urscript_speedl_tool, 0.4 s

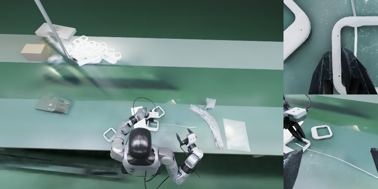R 298 1023 312, -35 25 90, 93 0 36, 82. L 110 1177 455, 54 84 -8, -12 -2 -99, 9. Camera 1191, 1 86 51, 100 -1 0

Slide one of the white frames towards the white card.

speedl(in_tool([-0.003, -0.001, 0.013, 0.02, -0.07, -0.01]), a=5) # right
rq_move(0) # right
speedl(in_tool([-0.008, 0.000, 0.015, -0.03, 0.01, 0.01]), a=5) # left
rq_move(175) # left
